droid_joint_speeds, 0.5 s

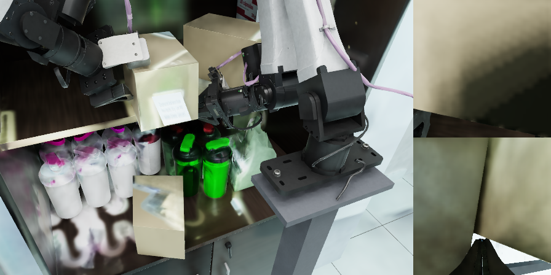R joints -1 132 14 83 -52 39, 282 -185 432, 52 78 -36, 12 -48 -87, 0. L joints -48 108 57 11 5 56, 314 -61 522, 44 -62 -65, -80 6 -60, 85. Camera -287 29 830, 72 -33 -61, -40 -92 3

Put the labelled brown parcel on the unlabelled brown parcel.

[0.10, 0.08, 0.04, -0.11, -0.46, -0.33, 1.00, -0.15, -0.35, -0.60, 0.42, -0.23, -0.07, 0.06]
